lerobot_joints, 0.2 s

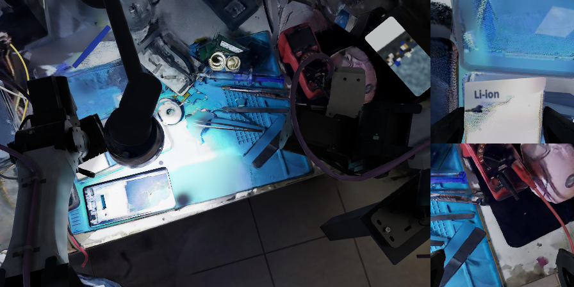R joints 41 71 45 -56 30 78, 216 -234 113, 41 -30 -86, -63 -77 -3, 89. L joints -22 127 95 -43 -3 -12, 449 140 35, 26 -4 -97, -16 -99 0, 60. Camera 141 52 875, 19 -14 -97, -58 -82 0
{"right_j1.pos": 40.6, "right_j2.pos": 71.4, "right_j3.pos": 44.8, "right_j4.pos": -55.5, "right_j5.pos": 29.5, "right_j6.pos": 78.4, "right_grip.pos": 100, "left_j1.pos": -21.9, "left_j2.pos": 127.1, "left_j3.pos": 94.9, "left_j4.pos": -42.9, "left_j5.pos": -3.4, "left_j6.pos": -12.4, "left_grip.pos": 67}

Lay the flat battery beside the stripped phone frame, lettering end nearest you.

{"right_j1.pos": 40.6, "right_j2.pos": 71.4, "right_j3.pos": 44.8, "right_j4.pos": -55.5, "right_j5.pos": 29.5, "right_j6.pos": 78.4, "right_grip.pos": 100, "left_j1.pos": -21.9, "left_j2.pos": 126.2, "left_j3.pos": 96.7, "left_j4.pos": -45.5, "left_j5.pos": -3.4, "left_j6.pos": -12.4, "left_grip.pos": 60}
